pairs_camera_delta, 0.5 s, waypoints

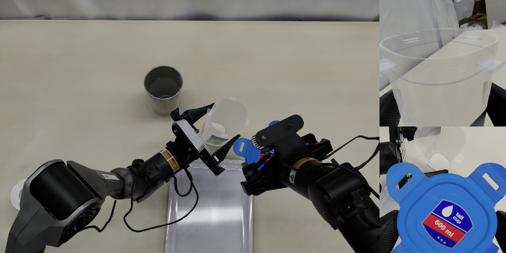R 144 55 778, -25 -14 96, 89 -43 17, 88. L 69 -6 924, 78 -55 30, 60 79 -11, 76. Camera 994, 0 -37 -93

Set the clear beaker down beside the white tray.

R: position x=-14 y=-6 z=+3 rotation rx=-1.3 ry=-1.1 rz=-1.2 grip=-28 | L: position x=+5 y=+18 z=-10 rotation rx=+4.8 ry=-1.7 rz=+5.4 grip=-26
